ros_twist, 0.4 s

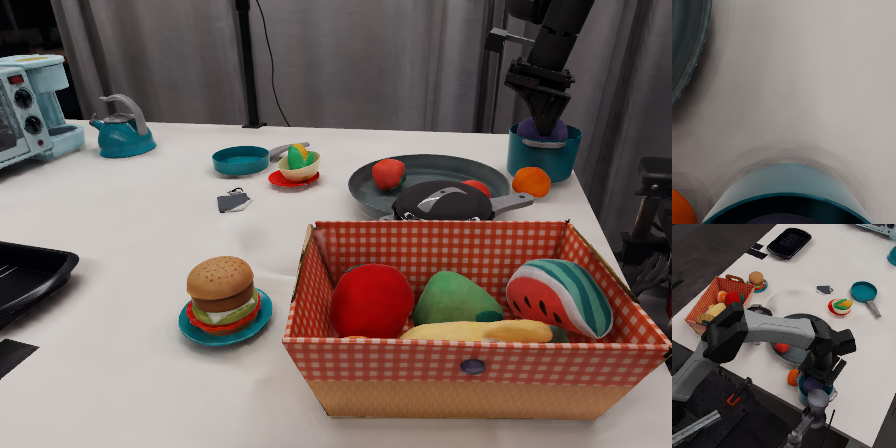R 348 -280 88, 26 2 -97, 2 -100 -2, 62. Camera 379 531 318, 37 -80 -48, -92 -39 -5

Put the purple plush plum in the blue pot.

twist: {linear: {x: -0.002, y: 0.000, z: -0.029}, angular: {x: 0.01, y: 0.03, z: 0.00}}
gripper: {position: 0.023}
